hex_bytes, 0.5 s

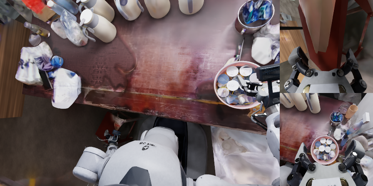R 199 616 103, -10 54 83, 99 -3 14, 126. L -737 1224 -277, -40 68 62, 63 69 -35, 126. Camera 954, -36 93 6, 93 36 0

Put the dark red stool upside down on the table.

8008008008008008000007E47E088189E7EF848000
